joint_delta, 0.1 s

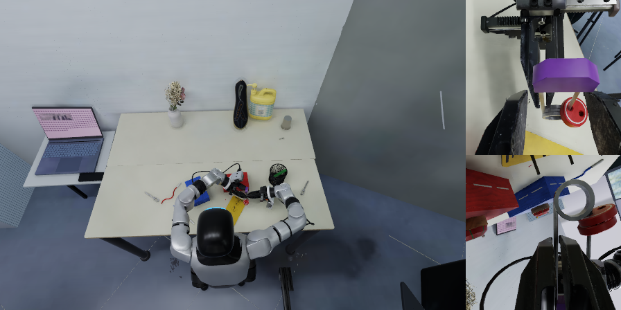R joints -56 -70 78 25 -102 7 -71, 277 -137 95, 8 92 -38, -91 22 34, 2. L joints -88 17 -83 46 -71 17 -64, 279 -119 120, -34 -81 -47, -93 20 32, 40. Camera -195 -49 1213, 54 -1 -84, -5 -100 -1

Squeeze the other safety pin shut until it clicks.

R500500500500500500500498 L500500500501500500500501
